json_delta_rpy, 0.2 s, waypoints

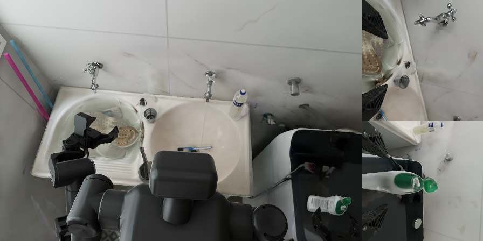R 117 -587 197, 92 -11 -37, -10 -99 3, 95. L 374 326 212, 77 -24 -59, -30 -95 0, 95. Camera -47 -2 1267, 40 2 -92, 9 -100 2

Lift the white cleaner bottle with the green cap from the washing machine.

{"right": {"position": {"x": 5.9, "y": 0.7, "z": -2.9}, "rotation": {"roll": 0.0, "pitch": 0.1, "yaw": 0.1}}}
